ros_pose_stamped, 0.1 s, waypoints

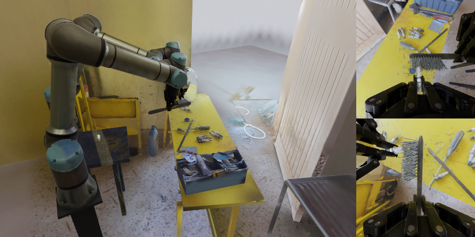R 536 -51 138, -6 25 -97, 0 -97 -25, 13. L 651 17 145, 0 -34 -94, -100 0 0, 11. Camera 66 -1050 728, 40 76 -51, 88 -47 0
right_pose: {position: {x: 0.5358, y: -0.0508, z: 0.1380}, orientation: {x: -0.991, y: -0.004, z: 0.031, w: 0.127}}
right_gripper: {position: 0.0129}
left_pose: {position: {x: 0.6514, y: 0.0167, z: 0.1451}, orientation: {x: 0.697, y: -0.695, z: 0.123, w: 0.123}}
left_gripper: {position: 0.0111}

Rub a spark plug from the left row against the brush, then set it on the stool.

right_pose: {position: {x: 0.5358, y: -0.0500, z: 0.1381}, orientation: {x: -0.991, y: -0.006, z: 0.031, w: 0.128}}
right_gripper: {position: 0.0000}
left_pose: {position: {x: 0.6479, y: 0.0137, z: 0.1442}, orientation: {x: 0.702, y: -0.691, z: 0.122, w: 0.123}}
left_gripper: {position: 0.0002}
